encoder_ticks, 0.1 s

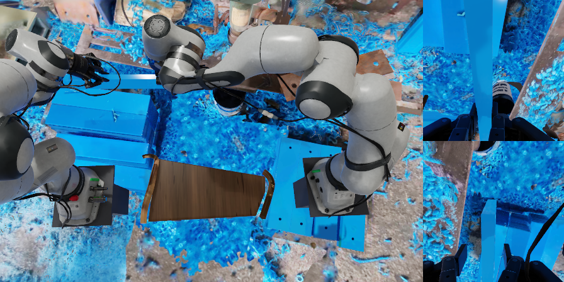R joints 48 35 15 -86 -17 131 160, 385 156 183, 16 14 -98, -99 2 -16, 53. L joints 30 -21 -40 -158 -62 136 -47, 395 376 154, 14 -43 -89, 99 -2 17, 22. Camera -175 -17 1163, 28 -1 -96, -4 -100 0
2600,2445,2222,1072,1853,3538,3872,53,2395,1805,1592,250,1344,3597,1508,22

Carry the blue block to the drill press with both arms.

2634,2457,2170,1050,1882,3595,3856,54,2395,1805,1592,250,1344,3597,1508,0
